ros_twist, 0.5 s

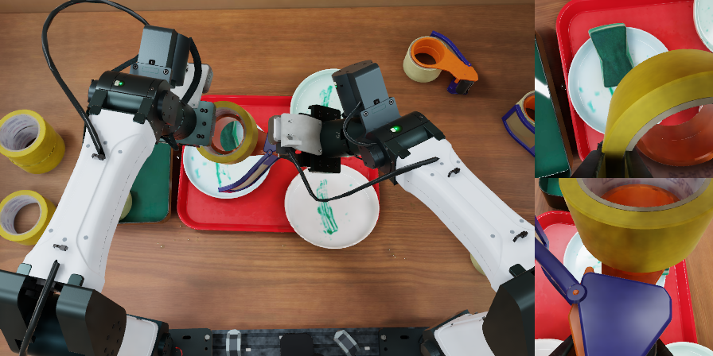R 328 14 194, 21 70 -69, 96 -2 27, 37. L 350 163 214, 30 -15 -94, -18 -98 10, 11. Camera 27 36 890, 33 1 -94, 0 -100 -2

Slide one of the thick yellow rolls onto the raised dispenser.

right_twist: {linear: {x: 0.000, y: 0.001, z: 0.001}, angular: {x: 0.00, y: 0.00, z: 0.00}}
right_gripper: {position: 0.000}
left_twist: {linear: {x: 0.006, y: -0.004, z: -0.018}, angular: {x: -0.09, y: 0.04, z: -0.04}}
left_gripper: {position: 0.000}
